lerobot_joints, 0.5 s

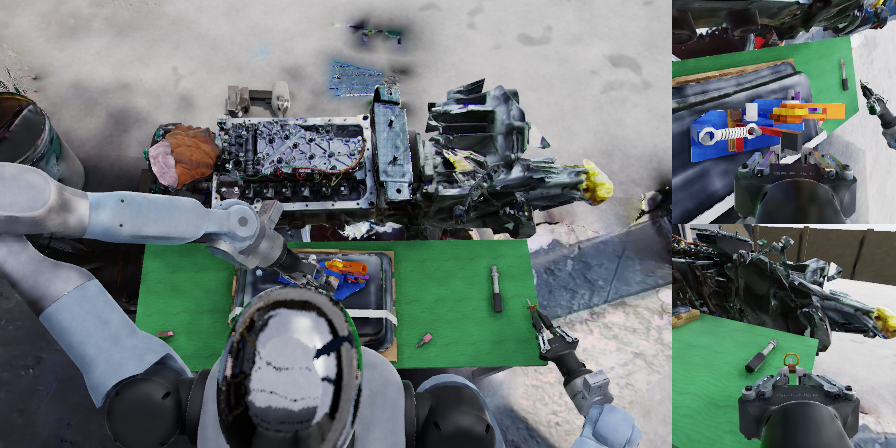R joints -109 60 72 87 32 15 -52, 276 -510 523, 87 31 -38, 37 -92 10, 12. L joints 124 48 -72 -124 -161 25 -12, 271 -16 632, -16 -61 -78, -20 -75 63, 30. Camera -28 -38 1726, 38 1 -92, 6 -100 1
{"right_j1.pos": -108.8, "right_j2.pos": 59.9, "right_j3.pos": 71.7, "right_j4.pos": 87.4, "right_j5.pos": 31.8, "right_j6.pos": 15.5, "right_j7.pos": -52.4, "right_grip.pos": 11, "left_j1.pos": 123.7, "left_j2.pos": 47.7, "left_j3.pos": -72.3, "left_j4.pos": -123.7, "left_j5.pos": -160.6, "left_j6.pos": 24.5, "left_j7.pos": -12.4, "left_grip.pos": 29}

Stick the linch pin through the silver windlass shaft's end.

{"right_j1.pos": -110.0, "right_j2.pos": 65.2, "right_j3.pos": 71.3, "right_j4.pos": 104.0, "right_j5.pos": 14.8, "right_j6.pos": 15.6, "right_j7.pos": -37.0, "right_grip.pos": 0, "left_j1.pos": 123.7, "left_j2.pos": 47.7, "left_j3.pos": -72.3, "left_j4.pos": -123.7, "left_j5.pos": -160.6, "left_j6.pos": 24.5, "left_j7.pos": -12.4, "left_grip.pos": 0}
